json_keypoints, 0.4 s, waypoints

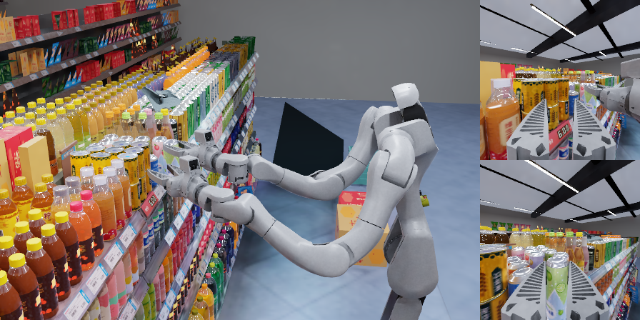R 629 -142 135, 83 -55 0, -55 -83 1, 53. L 600 83 125, 76 -65 0, -65 -76 0, 65. Base. Camera 54 1575 733, 17 -92 -34, -98 -18 0
{"right": {"points": [528.7, -75.3, 135.3, 649.0, -111.1, 134.7, 608.5, -172.2, 135.1]}, "left": {"points": [508.3, 160.5, 125.0, 572.3, 50.4, 124.8, 627.2, 115.1, 125.1]}, "base": [0.0, 0.0, 0.000]}

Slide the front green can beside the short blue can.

{"right": {"points": [534.0, -70.4, 135.4, 652.0, -109.6, 135.0, 615.8, -164.0, 135.4]}, "left": {"points": [508.0, 160.4, 125.2, 571.6, 49.8, 124.9, 627.5, 115.7, 125.3]}, "base": [-0.1, -0.2, 0.000]}
